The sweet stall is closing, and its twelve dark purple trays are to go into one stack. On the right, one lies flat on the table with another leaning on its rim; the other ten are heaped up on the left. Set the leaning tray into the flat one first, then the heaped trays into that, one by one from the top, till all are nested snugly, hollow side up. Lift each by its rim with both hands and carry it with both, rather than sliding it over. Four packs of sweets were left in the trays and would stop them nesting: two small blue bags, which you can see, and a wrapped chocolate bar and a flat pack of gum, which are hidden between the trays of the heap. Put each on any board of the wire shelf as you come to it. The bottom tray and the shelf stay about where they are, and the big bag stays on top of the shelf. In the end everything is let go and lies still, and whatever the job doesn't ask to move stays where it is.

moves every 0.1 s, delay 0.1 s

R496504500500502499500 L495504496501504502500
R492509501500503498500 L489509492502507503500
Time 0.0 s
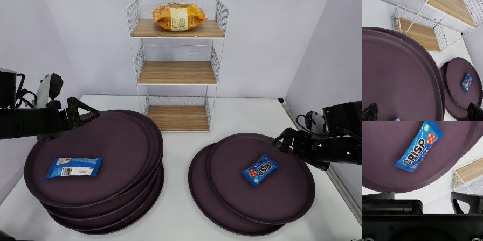C541 R581607340479574563409461515096 L440579339551551569581445481095

R491511501500508496500 L487512489505514506500
R492511503500513494500 L489511486507520508500
R496507506502518492500 L495508485509527510500
R499504508503521491500 L498509485509530511500
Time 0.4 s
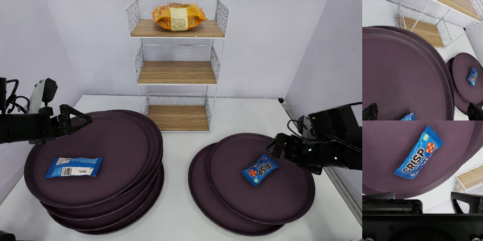C541 R577612338484577561408466518096 L434582338553552567582450474095

R502502509504522491500 L499511484509531511500
R502499510505523491500 L500513483508532511500
R501497511506523491500 L499514482509533510500
R498496512507523491500 L498513481510533510500
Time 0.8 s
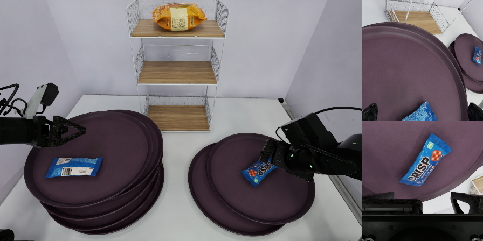C541 R575618338501580560408477532096 L430587335561555557579461453095

R497500510507523491500 L497510480511533509500
R497504509506523491500 L497508480511533509500
R496505508506523490500 L496504481512533508500
R495505508506523490500 L495503481512532508500
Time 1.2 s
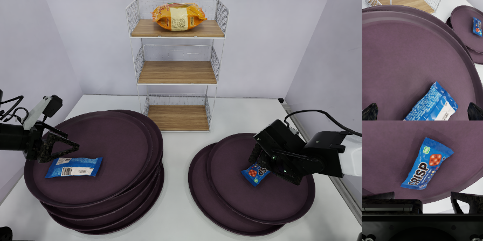C541 R573622339519578559413486547096 L427594332567561543569472433095

R495503507507522490500 L495503481512532507500
R496502505507522489500 L495502480512532507500
R498500504506521489500 L496500481511531506500
R499499503506521488500 L496498482511530506500
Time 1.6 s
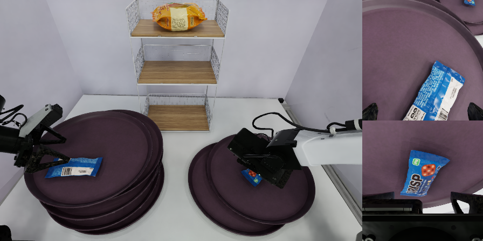C541 R569628340536575555421493561096 L423598328569566529551484416095

R501498502505520487500 L496498483510530506500
R502497500504520486500 L495498484510529507500
R504499499504517487500 L494502486508528508500
R506500498504513488500 L495504487507525508500
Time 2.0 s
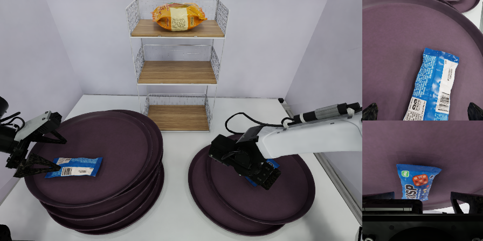C541 R566632341551572547434498575096 L421600326570569517527496404095

R508497497503509490500 L496502489505519506500
R507494499503505492500 L499502490503513503500
R504492501504502493500 L501501492501508500500
R503493502503500494500 L502502494499504499500
